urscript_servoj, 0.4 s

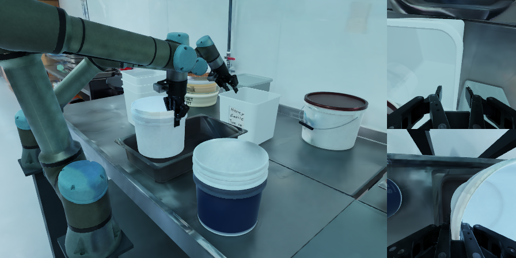R joints 90 -99 114 -105 -85 1, 408 -145 230, 0 10 -100, 0 100 10, 15. L joints 63 -41 49 -132 -84 -32, 912 34 234, 54 -15 -83, -7 97 -22, 50. Camera -170 -956 611, 59 71 -38, 77 -64 0
servoj([1.5776, -1.7357, 1.9919, -1.8382, -1.4829, 0.0175]) # right
rq_move(211) # right
servoj([1.1052, -0.7202, 0.8625, -2.3112, -1.4667, -0.5546]) # left
rq_move(109) # left

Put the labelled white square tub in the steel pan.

servoj([1.5764, -1.6723, 2.1257, -2.0335, -1.4814, 0.0156]) # right
rq_move(255) # right
servoj([1.1052, -0.7022, 0.9187, -2.3864, -1.4670, -0.5546]) # left
rq_move(232) # left
